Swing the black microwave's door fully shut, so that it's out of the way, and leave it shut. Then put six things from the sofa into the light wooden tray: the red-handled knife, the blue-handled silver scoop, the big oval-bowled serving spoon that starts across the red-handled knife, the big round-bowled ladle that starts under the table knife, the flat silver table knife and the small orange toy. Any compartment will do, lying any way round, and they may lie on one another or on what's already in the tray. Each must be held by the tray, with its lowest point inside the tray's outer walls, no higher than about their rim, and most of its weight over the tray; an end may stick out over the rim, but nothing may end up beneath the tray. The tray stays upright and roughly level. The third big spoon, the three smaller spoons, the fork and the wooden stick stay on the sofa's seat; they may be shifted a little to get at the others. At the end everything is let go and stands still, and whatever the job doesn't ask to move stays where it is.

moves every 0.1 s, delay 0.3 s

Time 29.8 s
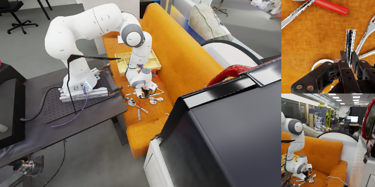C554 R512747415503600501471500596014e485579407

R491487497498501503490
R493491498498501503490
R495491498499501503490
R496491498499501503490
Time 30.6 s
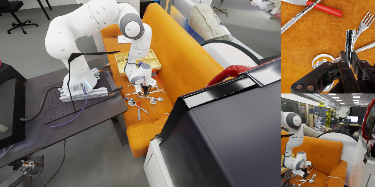C554 R510737416502600501471500596014e484569408

hold
R499503500
R500503500
R501503501
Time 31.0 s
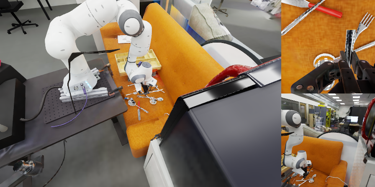C554 R510734415500600500472500596014e483566408

R501503501
R501503501
R501503501
R501503501
R501503501
R501503501
R501503502
R501503502
R501503502
R501503501
R502503501
R502502501
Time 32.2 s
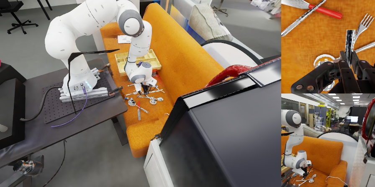C554 R509734415500600500472500596014e483566407

R502502501
R502501501
hold
hold
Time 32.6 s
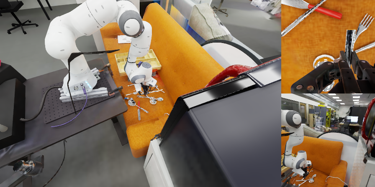C554 R509735415500600500472500596014e484566407

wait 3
R497494506
R495489512
R488476526500501500490
R482464538499502500490
R476450548498503500490
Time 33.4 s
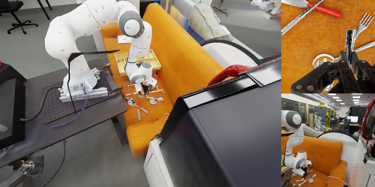C554 R510735416500600501471499596014e483566408

R472439553497503500490
R469433554497504500490
R466432551496504501490
R466443543496505502490
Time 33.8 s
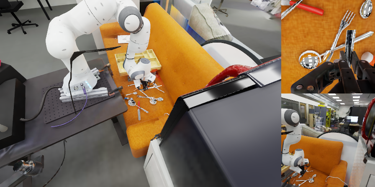C554 R507730428501600503473497596014e481562413

R468455537496505502490
R471465532496504502490
R472476531497504502490
R473483533497504502490
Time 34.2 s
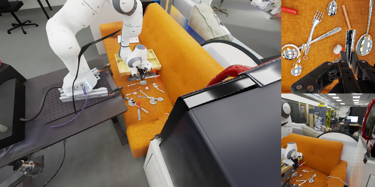C554 R501716447503600503475498597014e471549426

R474487535497504502490
R480488526497504502490
R482489529497504501490
R483489532497504501490
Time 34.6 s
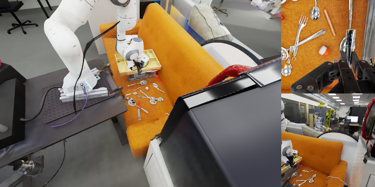C554 R495711458502600503477498597014e464545432

R482490537497504501490
R485491530497503501490
R485495532497503501490
R485499533497503501490
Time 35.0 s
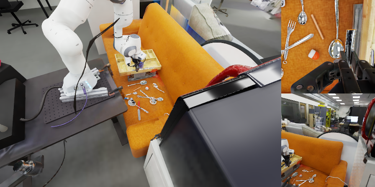C554 R490711468502600502479498598014e459544438

R486502531497503500490
R487513531498503500490
R489523528498503500490
R493523518497502500490
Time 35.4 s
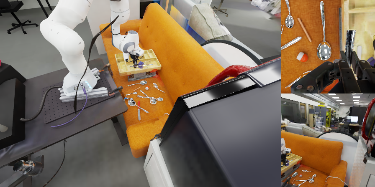C554 R484709481501600502480498598014e453545444

R497528510497502500490
R499529504497502500490
R500526502497502500490
R501523501498502500490
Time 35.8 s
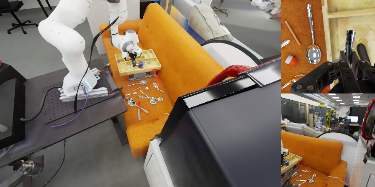C554 R481714489501600502481498598014e450549449

R501519501
R501516501
R502513501
R502512501
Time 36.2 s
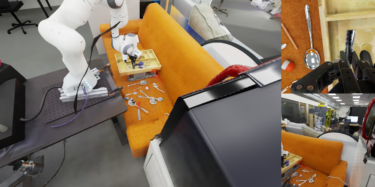C554 R480721489500600501481499598014e451555451

R502509501
R502509501
R502509501
R502508501
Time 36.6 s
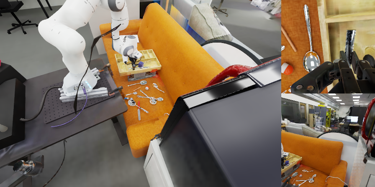C554 R480725489500600501481499598014e452560452

R502506501
R502504501
R502502501499502498514
R502501501499502499510
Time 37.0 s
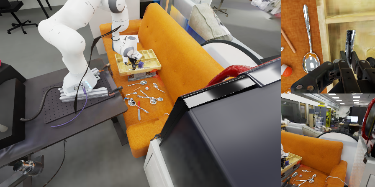C554 R480728489500600500481499598014e452562453

R501500501499501499510
hold
hold
R499501498
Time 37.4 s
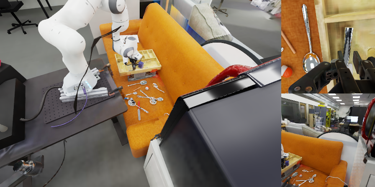C554 R481728490500600501483499599023e452563453

R500501498
R500501498
hold
hold
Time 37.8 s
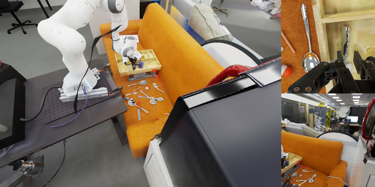C554 R480728490501600500483500599024e450563454

hold
hold
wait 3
R500495500
R500490500
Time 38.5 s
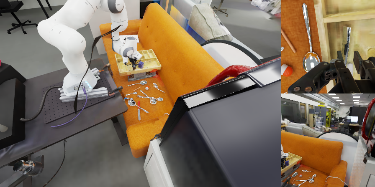C554 R481728490501600500483501598024e450563454

R500477499
R500464498500501500500
R503452491500505500500
R504444481500509500500
R507448466499514501500
R510456455499518501500
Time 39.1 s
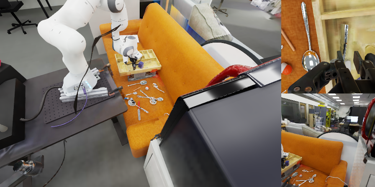C554 R482726491501600500483500599024e450561454

R507467458499517502500
R509479456500518501500
R510488456500520501500
R508491462500518501500
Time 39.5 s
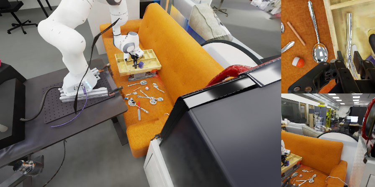C554 R487716485502600500495500600024e450552450

R509498464501519500500
R511503465502521499500
R508505471502519498500
R509513471502519499500
